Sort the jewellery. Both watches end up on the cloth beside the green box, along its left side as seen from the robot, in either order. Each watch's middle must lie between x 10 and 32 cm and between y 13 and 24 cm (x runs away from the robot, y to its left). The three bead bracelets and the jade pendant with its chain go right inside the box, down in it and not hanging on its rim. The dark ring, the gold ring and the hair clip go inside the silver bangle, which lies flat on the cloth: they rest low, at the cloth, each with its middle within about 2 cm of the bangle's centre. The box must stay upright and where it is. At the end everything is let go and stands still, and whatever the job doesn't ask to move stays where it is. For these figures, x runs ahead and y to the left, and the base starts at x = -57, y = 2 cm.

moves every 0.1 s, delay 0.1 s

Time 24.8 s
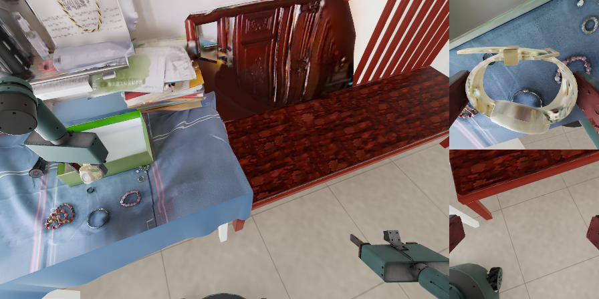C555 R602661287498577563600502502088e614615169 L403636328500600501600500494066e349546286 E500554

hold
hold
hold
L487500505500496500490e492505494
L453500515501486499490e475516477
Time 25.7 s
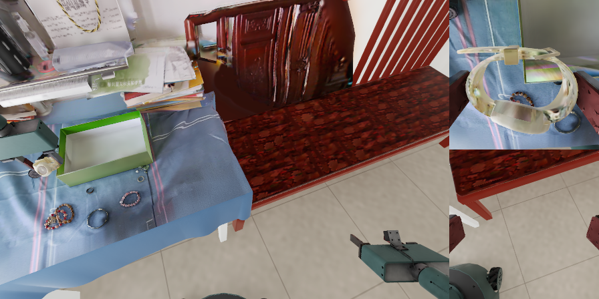C555 R602661287498577563600502502088e614615169 L365638332500600502595499531066e334555268 E500554

L469503490499492500490e493505484
L495501498
hold
hold
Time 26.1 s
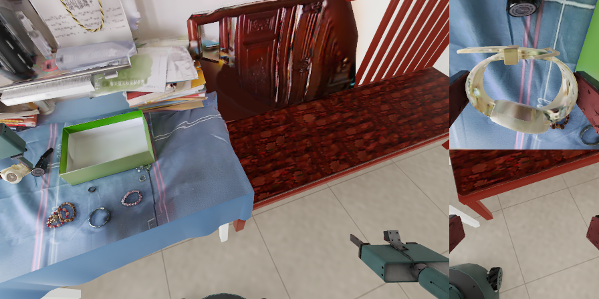C555 R602661287498577563600502501088e614615169 L350639328500600501590500543066e329559259 E500554

hold
L500514501e502505503
L500546503e504515507
L501569500e507524509
L501558495e506521506
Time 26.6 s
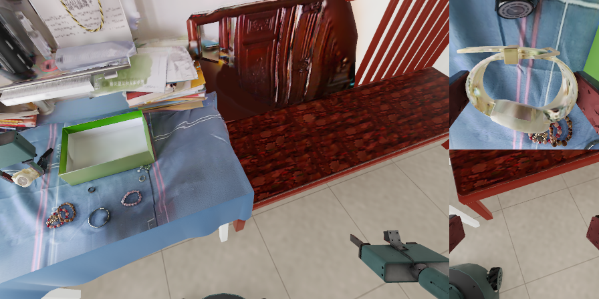C554 R602661287498577563600502501088e614615169 L350651329500600502590499543066e329562260 E500554

L501526495e503509503
L500505499
hold
hold
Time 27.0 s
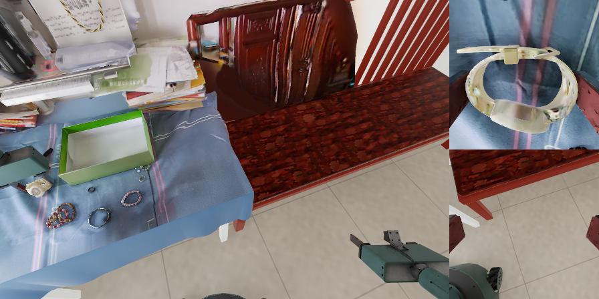C554 R602661287498577563600502501088e614615169 L351662328500600501591500542066e331567261 E500554

hold
L500500500500500500514
L500500500500500500514
L500500500500500500509
hold
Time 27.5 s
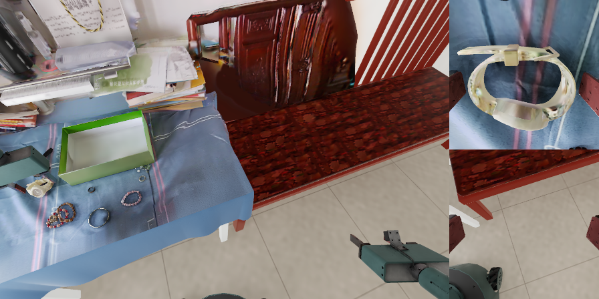C554 R602661287498577563600502501088e614615169 L351662328500600501591500542079e331567261 E500554

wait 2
L500484501
L501470501
L500468501
L500471500
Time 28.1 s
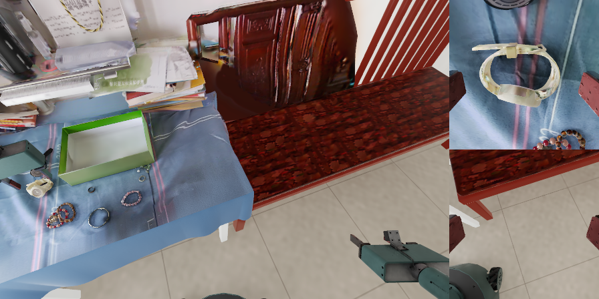C555 R602661287498577563600502501088e614615169 L351654328500600500591500541079e330565261 E500554

L500472501
L500473501
L500484501
L500496501
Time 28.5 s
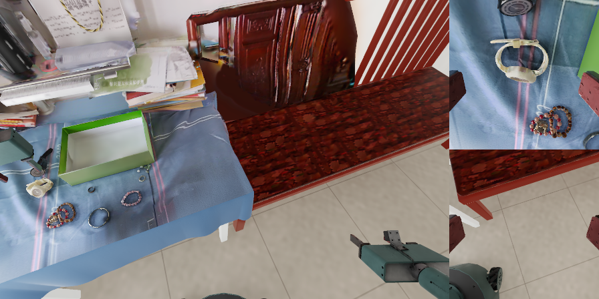C555 R602661287498577563600502501088e614615169 L351643329500600501591500541079e329562260 E500554

hold
hold
L504500501499503500500e501500503
L516500503499510500500e504499509
L530501506500519500500e507499515
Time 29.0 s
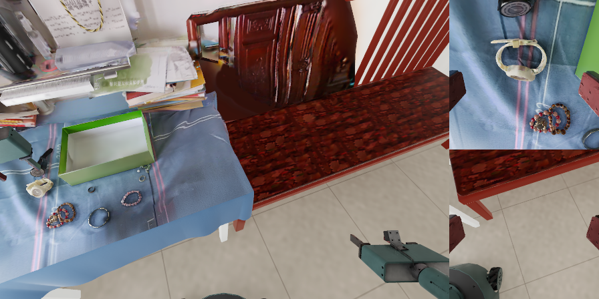C555 R602661287498577563600502501088e614615169 L352642329500600500592500539079e330561261 E500554

L544501508500529500500e512499522
L555501508500536501500e516499527
L563501505501541501500e519499530
L568501499500544500500e522499531
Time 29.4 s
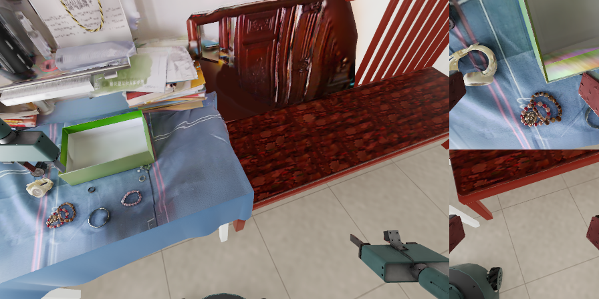C554 R602661287498577563600502501088e614615169 L372643332499600500600501492079e335561270 E500554

L570501494499546500500e526499532
L570501489500547500500e528499531
L566502484500545500500e528499528
L559502481500542500500e528500525
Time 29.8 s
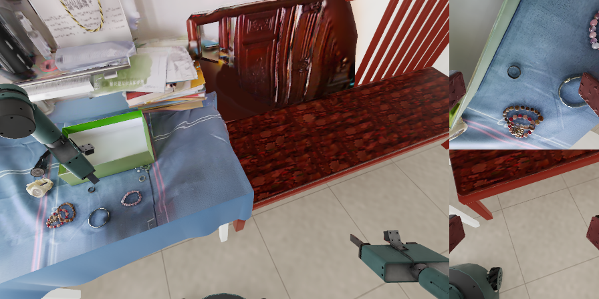C554 R602661287498577563600502501088e614615169 L402643328500600500570501429079e346560283 E500554

L551501480500537500500e526500521
L541501481499530500500e522500517
L529501485499523500500e516500512
L516501491500513499500e509500506
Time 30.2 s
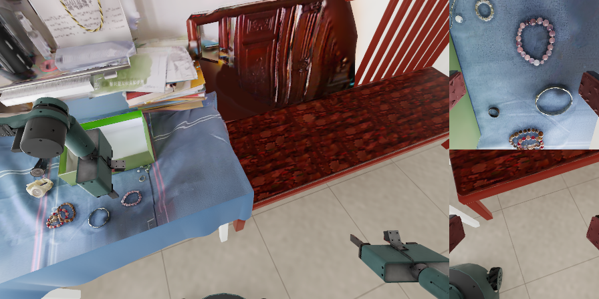C554 R602661287498577563600502501088e614615169 L422644320500600500525500403079e356560292 E500554

L506500496500504499500e502500502
hold
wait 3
L500518501e502514500
L499550501e503539497
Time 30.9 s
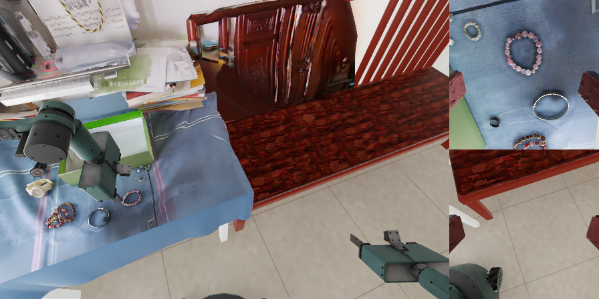C554 R602661287498577563600502501088e614615169 L426645319501600500517500401079e358562293 E500554

L499557497e504543495
L500529495e502522497
L500506497
hold
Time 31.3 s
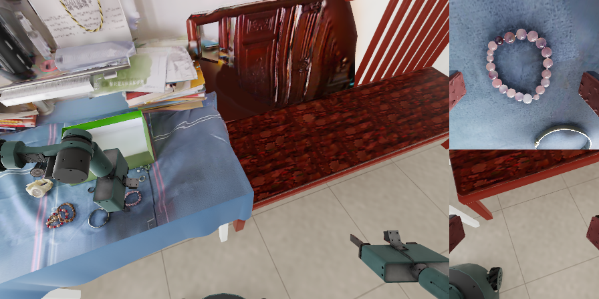C554 R602661287498577563600502501088e614615169 L425661318500600499517499401079e359573292 E500554

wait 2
L501501501500500500495
L501503501500500501495
L500504500
L500504500
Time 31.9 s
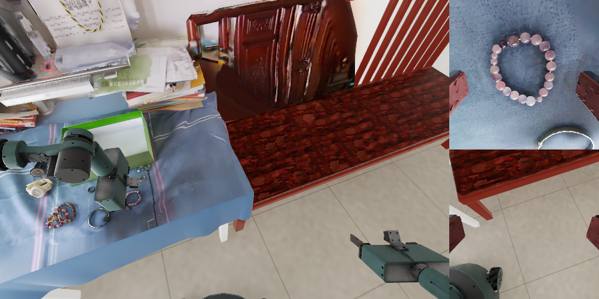C554 R602661287498577563600502501088e614615169 L426662318500600500516500401075e360574292 E500554

L500504500
L500504500
L500505500
L501504500
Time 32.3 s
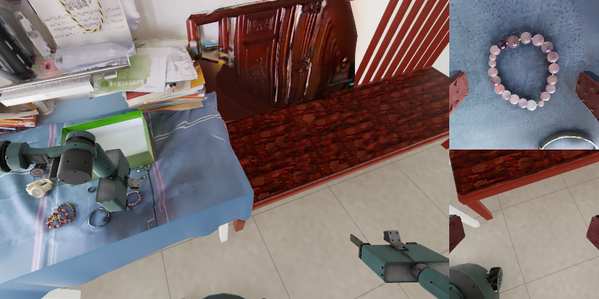C554 R602661287498577563600502501088e614615169 L426663319500600500517500401075e360575292 E500554

L501504500
L500504500
L500503500
L500503500
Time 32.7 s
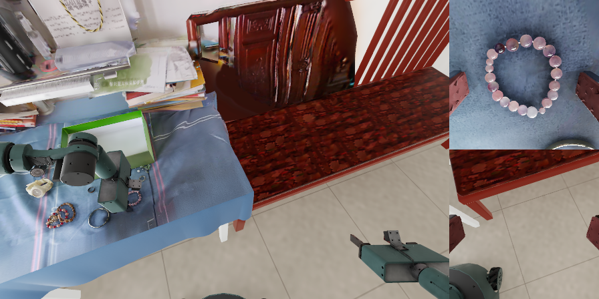C554 R602661287498577563600502501088e614615169 L426665319500600500517500401075e360575292 E500554

L500503500
L500502500
L500502500
L500503500
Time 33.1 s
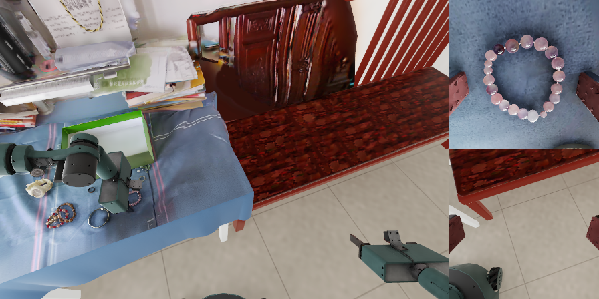C554 R602661287498577563600502501088e614615169 L426666319500600500517500401075e360576292 E500554

L500500500
L500500500
L500500500
L500499499
L500499499
L500499500
L499499500500500500460
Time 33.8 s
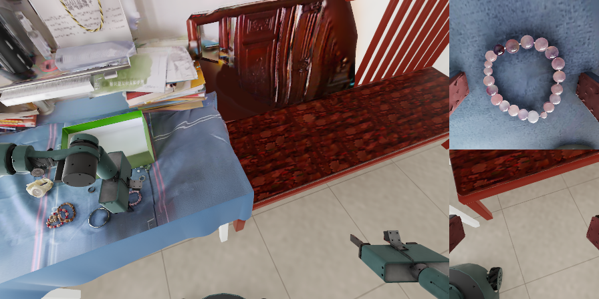C554 R602661287498577563600502501088e614615169 L426666319500600500516500401075e361576292 E500554

L499500500500500500460
L500500500500500500460
L500500500500500500460
L500500500500500500472
